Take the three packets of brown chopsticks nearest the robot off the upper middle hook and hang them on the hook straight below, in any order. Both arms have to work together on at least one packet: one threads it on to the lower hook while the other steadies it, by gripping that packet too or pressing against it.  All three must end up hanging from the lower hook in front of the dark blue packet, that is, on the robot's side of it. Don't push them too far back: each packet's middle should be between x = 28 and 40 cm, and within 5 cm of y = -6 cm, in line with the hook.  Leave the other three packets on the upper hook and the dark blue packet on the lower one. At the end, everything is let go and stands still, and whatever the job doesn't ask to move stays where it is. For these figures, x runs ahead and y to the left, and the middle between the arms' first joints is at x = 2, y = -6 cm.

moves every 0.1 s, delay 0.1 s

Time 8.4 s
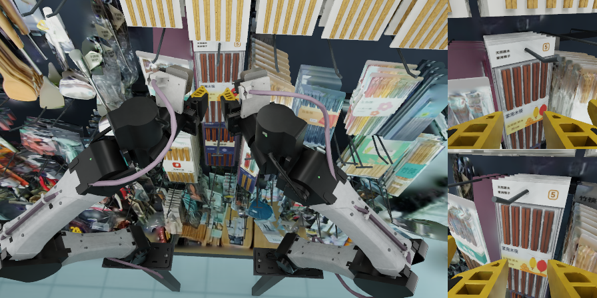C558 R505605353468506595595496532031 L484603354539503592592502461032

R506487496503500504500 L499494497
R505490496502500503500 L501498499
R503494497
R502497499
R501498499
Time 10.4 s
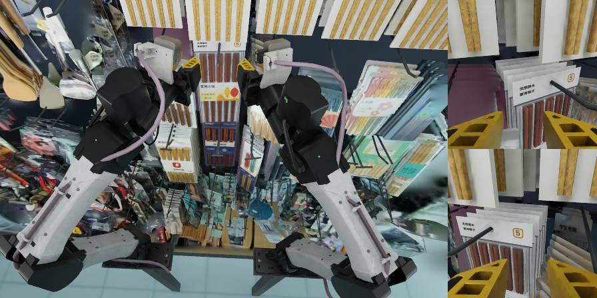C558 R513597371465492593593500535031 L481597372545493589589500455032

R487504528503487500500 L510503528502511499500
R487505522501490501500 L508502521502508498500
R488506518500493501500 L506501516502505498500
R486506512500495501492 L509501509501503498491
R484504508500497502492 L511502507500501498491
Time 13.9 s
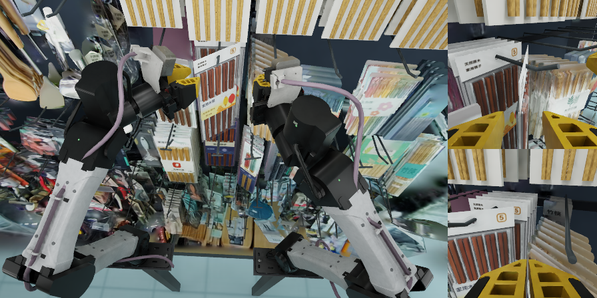C558 R518600355474500597597498526000 L484603360577503563563500423031

R503518500497502500500 L497500500
R503517500497502500500 L497500500
R501515501497502500500 L497500500
R499514503497501500500
R497514504496501500500
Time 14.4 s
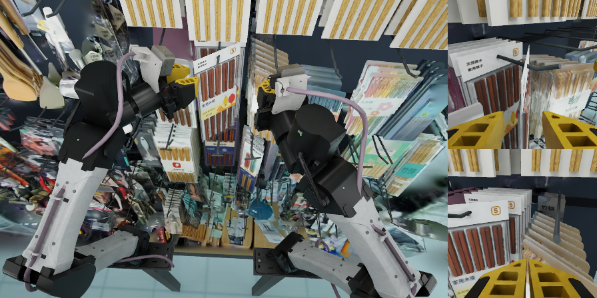C558 R521601354476500597597498524000 L483602360577503564564500423031

R496514505496500499500
R496514505497500499500
R496513505497500500500
R496513505497500500500 L500502501
R496512505497500500500 L500502501
R496512505497500500500 L501502501
R496512505
R496512505497500500500
R496512505 L501502501
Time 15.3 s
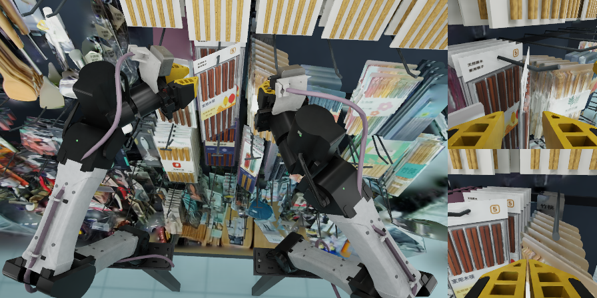C558 R520602354477501597597498523000 L483602360577503564564500423031

R496510504 L501502501
R497506503
R498505503
R498505503
R498505503 L500502501
R498505502 L500502501
R498505502
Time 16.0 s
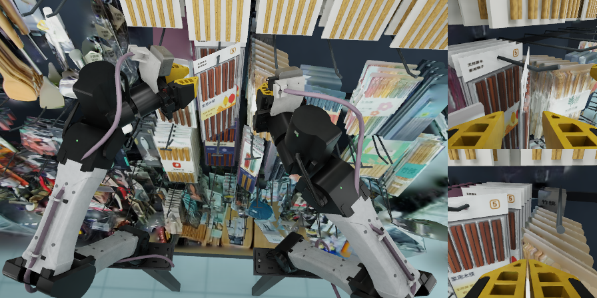C558 R520604354477502597597499523000 L483602360577503564564500423031

R498503502 L500502501
R499502502 L500502501
R499502502 L500502501
R499502501
R498502501
R499502501
R499502502
R499502502
R499502502
R498502501
R498502501
R499506501 L508502506499503500500
R500511501499501500500 L516504512499506500500
R500514500499502500500 L520505516499506500487
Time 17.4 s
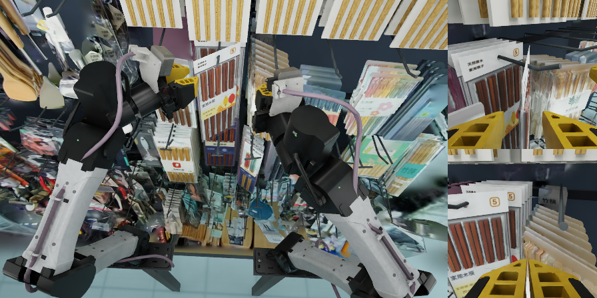C558 R520606355477503597597498523000 L484602362577502563563501423031

R501513499 L524506514499507499487
R502512499501503501500 L517501505500505499483
R503513499 L510501500499503500489
R502513499500503500500 L506502499499502500489
R502513499 L503502501499501500492
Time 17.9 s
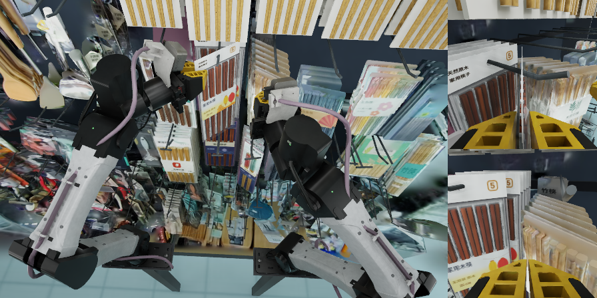C558 R520611355479502598598499521000 L489604365581502559559501419009

R502513499500503500500 L503499493499503499492
R502513499 L502496484499505499492
R502513499 L501492478500509498492
R503513499500503500500 L501489472501514497492
R502513498 L503486469501517496492
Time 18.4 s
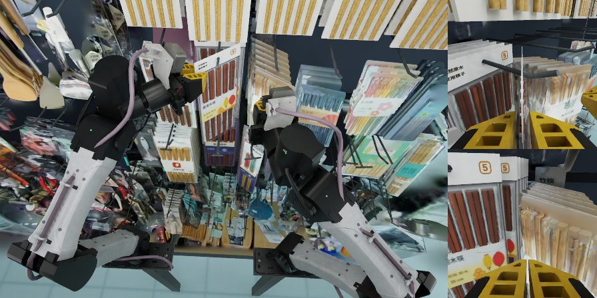C558 R520616354481502598598499519000 L490603361584501554554501416009

R502513498500503500500 L504485468501519495492
R502514499500503499500 L505484465501519495492
R502513499500503499500 L506484460501520495492
R502514499499503499500 L506488456501522497492
R502513499 L504493455500522499492
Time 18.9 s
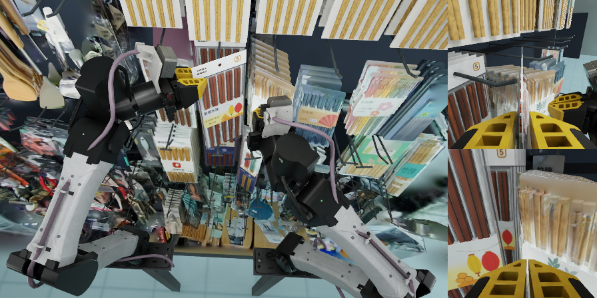C558 R520621354484503599599498516000 L490598350593496537537500407009

R503512499500503500500 L500511464498517503492
R502511499 L497527472497513506492
R502510499 L496531480498509506492
R502509500 L497532488501506503492
R501509499500502500500 L498534493503504501492
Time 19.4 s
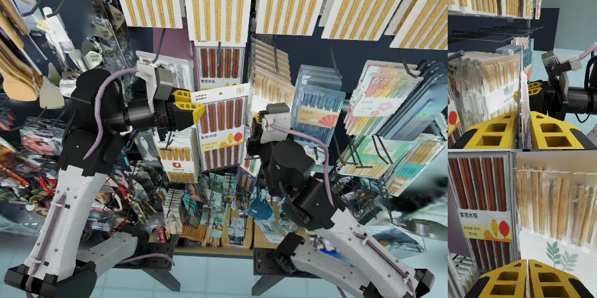C558 R521626353486503599599498514000 L489608341597502522522497403009

R501509499 L499538495502503501492
R501507499 L499527496
R502507500 L499526497
R501507499500502500500 L499529497
R501509499 L499537497
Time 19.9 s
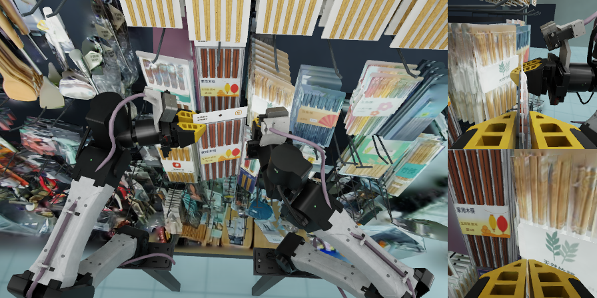C558 R521628353488502599599498512000 L489623340598502520521499402009

R501507499 L499527498
R501507500 L499527498
R501507499 L499529498
R500509499500501500500 L499537498
R500507499 L499527499
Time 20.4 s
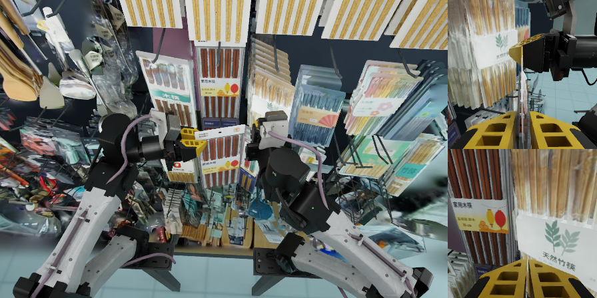C558 R521631353489502599599498511000 L489639340598502520520499402009

R501507499 L499527499
R501508499500502500500 L498529498
R501509499 L498537498
R501507499 L499527499
R501507500 L499527499
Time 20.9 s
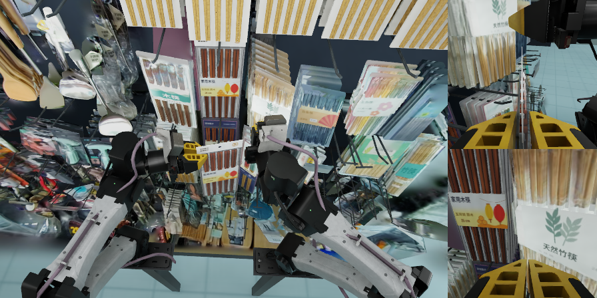C558 R521634353490503600600498510000 L489654340598503520520498402009

R501508499500502500500 L499529499501502499492
R501509499 L499539499
R501507499 L499530499
R493516496500498500500 L499530500497501500492
R485527493499494500500 L499533501
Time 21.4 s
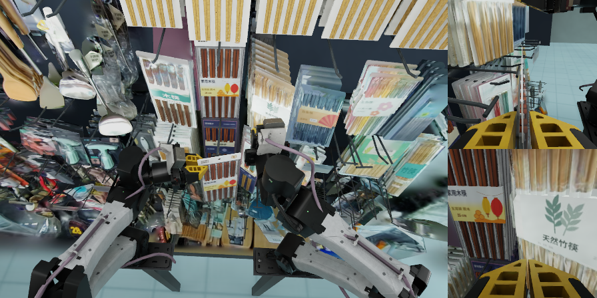C558 R521636352491502600600499509000 L489666340598501519519501402009

R480536491498491499500 L499540501
R486526493498493500500 L499532501495501501492
R483526493498492500500 L500524502495500501492
R479528493498490500500 L500517502499500501492
R475534493498489500500 L501519503499499501492
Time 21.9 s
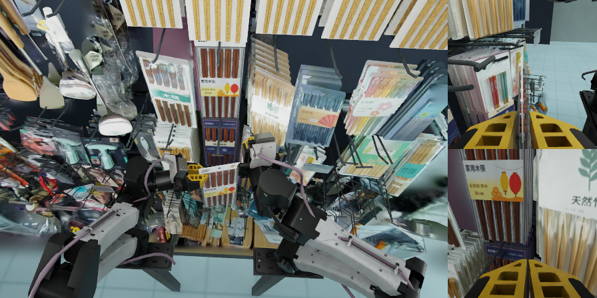C558 R515648349481503598598499519000 L489679340598502519519500402009

R477538493498489500500 L501516507498496502492
R479541492499489499500 L500510511499494502492
R484537493499491499500 L500504512500494501492
R485537494499492499500 L501503515500492501492
R486538494499492499500 L502502516500491500492
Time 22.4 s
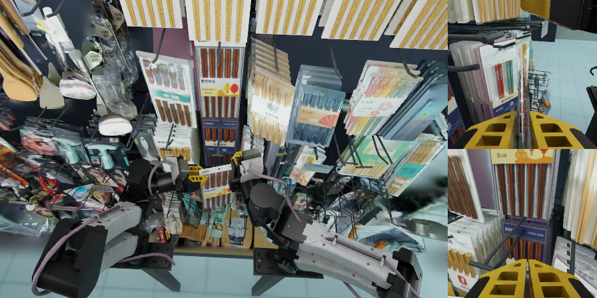C558 R508662347471503596596500529000 L489684343597504525525498403009

R488535495499493498500 L502500515501491500492
R485535498498494497500 L502500513500492500492
R484529499499494498500 L502499511500493499492
R483530500498494497500 L502498510500494499492
R487525499498495497500 L502499508498496499492
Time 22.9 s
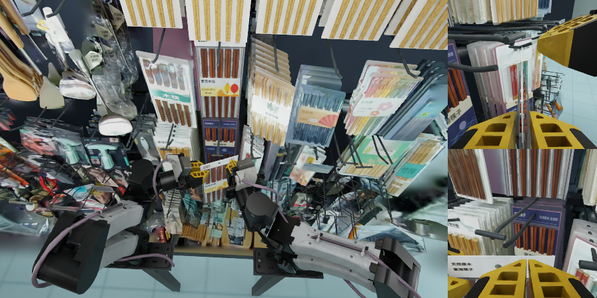C558 R504674348466503594594501534000 L489683347594504534534501406009

R489519501498496497500 L501499506498497499492
R491516503498497498500 L501498505
R492513504499497499500 L502497504
R493513504499497498500 L502497504499499498492
R495513504498498498500 L502496504
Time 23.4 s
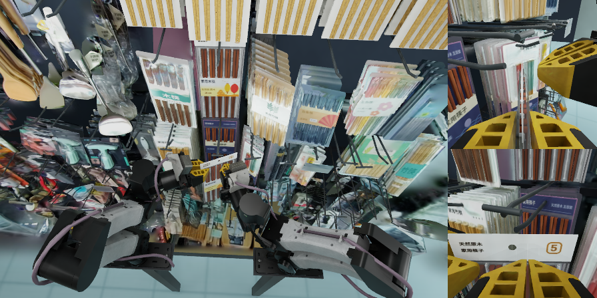C558 R500680349464505593593499536000 L489684349593503537537501407009

R495512504498498498500 L502497504
R496511504 L501498503499499499492
R497510504 L502497503
R498508502 L502497503
R499506501 L502497502
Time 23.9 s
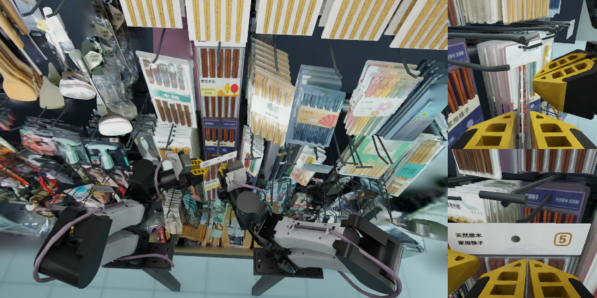C558 R499683350463507593593498537000 L489684349593503538538500407009

R499504500 L502497502
R500504500 L502497501
R500504500 L502497501
R500504500 L502497501
R500504500 L502497501
R500504500 L502497501
R500504501 L502497501
R500502501 L502497502
R500502500 L502497501
